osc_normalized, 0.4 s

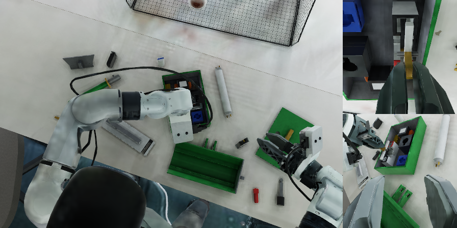R 296 -234 151, 41 84 -35, 62 -54 -57, 37. L 329 -1 65, 21 13 -97, -48 88 1, 6. Camera 83 -81 889, 26 10 -96, 33 -95 -1

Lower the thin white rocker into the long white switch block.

[0.000, 0.000, 0.000, 0.000, 0.000, 0.000, 0.13, -0.002, -0.001, 0.001, 0.000, 0.000, 0.000, 1.00]
